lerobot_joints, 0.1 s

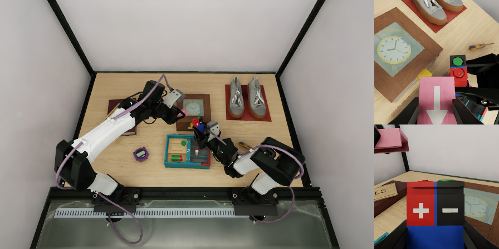R joints 48 90 11 76 13 7, 274 -62 164, 82 57 -2, 57 -82 -10, 42. L joints -34 85 73 -35 24 -1, 293 21 241, 30 -68 -67, -75 -60 28, 30. Camera -179 -1 961, 50 -1 -86, 0 -100 1
{"right_j1.pos": 47.6, "right_j2.pos": 89.6, "right_j3.pos": 11.3, "right_j4.pos": 76.3, "right_j5.pos": 13.2, "right_j6.pos": 6.8, "right_grip.pos": 45, "left_j1.pos": -33.8, "left_j2.pos": 84.5, "left_j3.pos": 72.9, "left_j4.pos": -34.5, "left_j5.pos": 23.7, "left_j6.pos": -0.8, "left_grip.pos": 33}

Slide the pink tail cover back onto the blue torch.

{"right_j1.pos": 47.6, "right_j2.pos": 89.6, "right_j3.pos": 11.3, "right_j4.pos": 76.3, "right_j5.pos": 13.2, "right_j6.pos": 6.8, "right_grip.pos": 0, "left_j1.pos": -34.4, "left_j2.pos": 83.3, "left_j3.pos": 69.6, "left_j4.pos": -36.6, "left_j5.pos": 27.5, "left_j6.pos": -3.1, "left_grip.pos": 0}
